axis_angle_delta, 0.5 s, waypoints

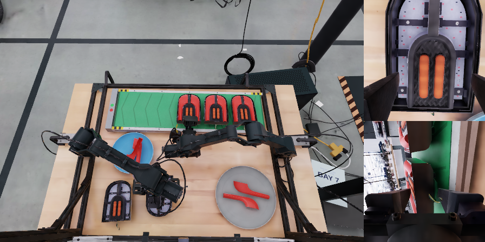R 130 -27 79, 92 -1 -40, -40 7 -92, 51. L -182 103 87, -3 0 -100, 0 100 0, 70. Camera -299 3 1034, 41 1 -91, 1 -100 0

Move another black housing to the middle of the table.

right position: -2.0 0.0 0.9; rotation: -0.97 -0.09 0.22 0.6; gripper: 5.1
left position: 0.0 0.0 0.0; rotation: -0.38 -0.44 -0.81 0.1; gripper: 7.1
